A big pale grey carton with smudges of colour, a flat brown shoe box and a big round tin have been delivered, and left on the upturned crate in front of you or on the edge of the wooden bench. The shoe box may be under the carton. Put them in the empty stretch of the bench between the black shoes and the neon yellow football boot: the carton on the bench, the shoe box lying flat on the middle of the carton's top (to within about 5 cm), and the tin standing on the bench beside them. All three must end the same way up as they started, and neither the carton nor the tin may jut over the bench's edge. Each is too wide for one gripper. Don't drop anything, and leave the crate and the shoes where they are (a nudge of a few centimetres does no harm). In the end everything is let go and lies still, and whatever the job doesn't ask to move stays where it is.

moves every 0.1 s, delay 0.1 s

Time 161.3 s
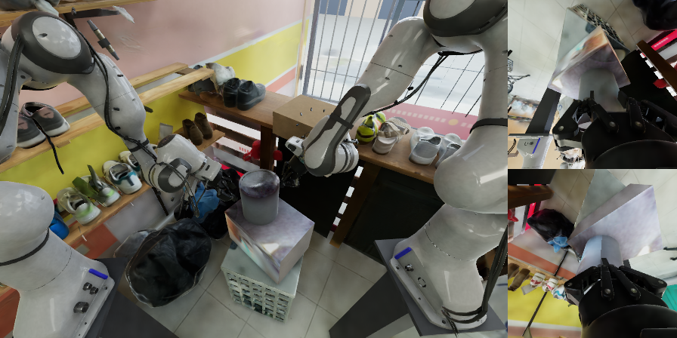C543 R525666401456590503516511402000e606520379 L479670395554584509486499599061e390531371

R498497495 L502501500
R498497495 L502501500
R498497495 L502501500
R498497495 L502501500
R498497495 L502501500
R498497495
R498497495
R498497495
R498497495 L500501502
R496495495
R494493495
R494494495
R495494495
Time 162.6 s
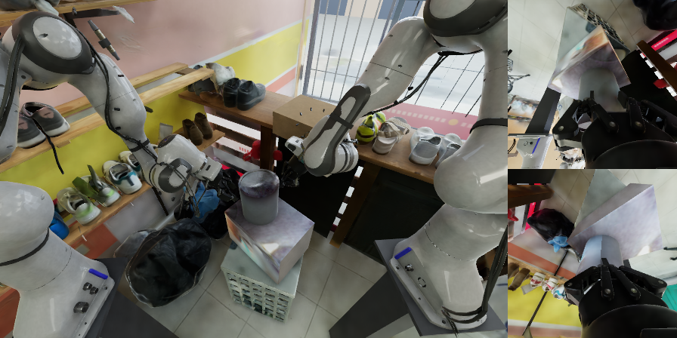C543 R524666401456590503516512402000e606520379 L479670395554584509485499599061e390531371

R497495495
R498496495
R499496495
R499496495
R499496495
R499496495
R499496495
R499496495
R499496495
R499496495
R499496494
R502498495
R504499495
R506500496
R509502496
R511503496
R512503496
R510502496
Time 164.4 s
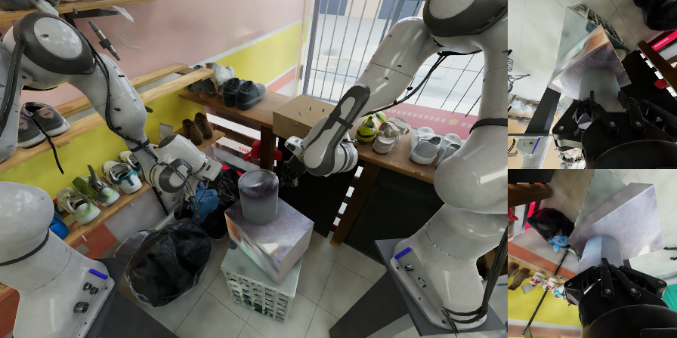C543 R524666401456590503516512402000e606520379 L479671395554584509485499599061e390531371

R508500496
R507500495
R507499495
R507499495
R507499495
R507499495
R507499495
R507499495
R507499495
R507499495
R507499495
R507499495
R511501496
R515502497
R515502497
R517501497
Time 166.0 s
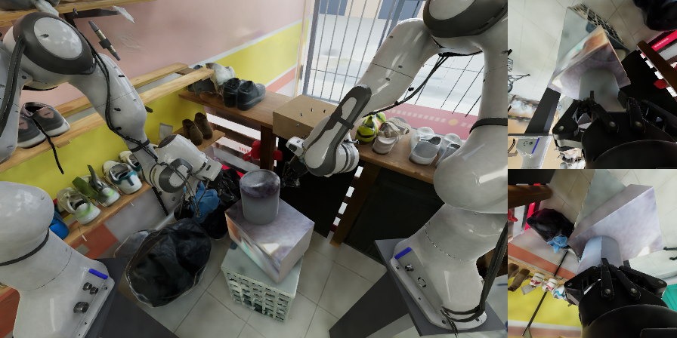C543 R526667401456590503516511402000e607521380 L479671395554584509485499599061e390531371

R517500498
R515498498
R517498499
R520497499
R522497499
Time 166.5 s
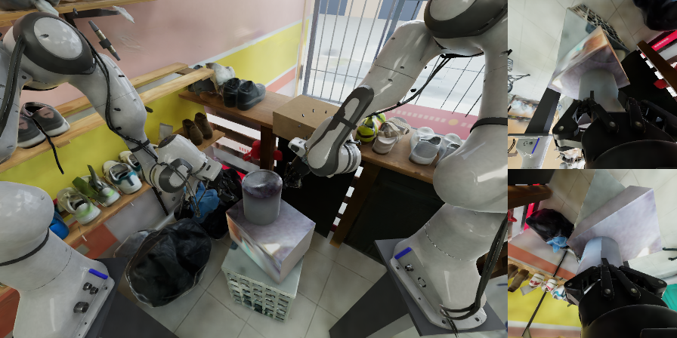C543 R527668401455590502517511402000e609521381 L479671395554584509485499599061e390531371

R523497499
R523498499
R522498498
R521498497
R520498497
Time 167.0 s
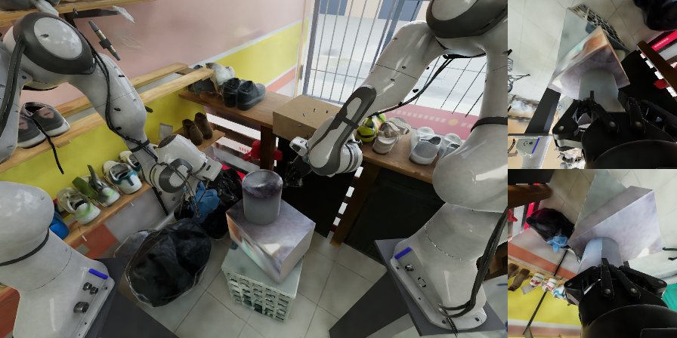C543 R528668402455589502517511402000e611522381 L479671395554584509485499599061e390531371

R520498497
R519498498
R514497498
R508497499
R503496500
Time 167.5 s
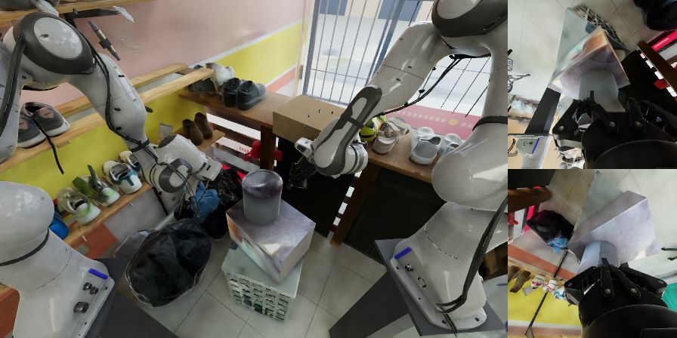C543 R533668401455589502516511402000e613521381 L479671395554584509485499599061e390531371

R500497500
R499498501
hold
hold
R499502499
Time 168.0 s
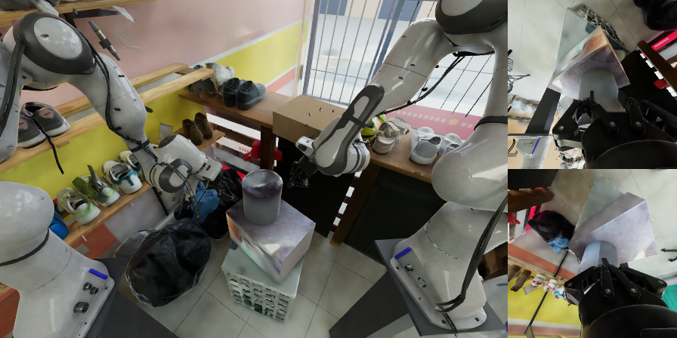C543 R534667401455589503517512402000e614520380 L479671395554584509485499599061e390531371

R499502499
R499502499
R499502500
hold
R500502501
R501502501
R501502501
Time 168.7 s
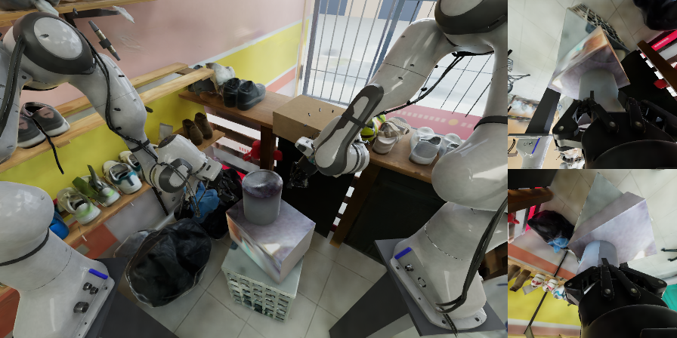C543 R533667401455589503517512402000e613520380 L479671395554584509485499599061e390531371

R500501502
hold
hold
hold
hold
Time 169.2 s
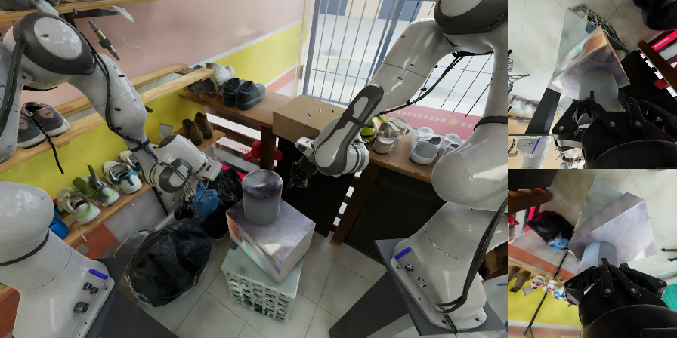C543 R533667401456590503516511402000e613520380 L479671395554584509485499599061e390531371

hold
hold
hold
R494500497498501499500 L509500500501500500528
R489500495497502498500 L517501501501500500528
R487499495497503498500 L519501501501501500525
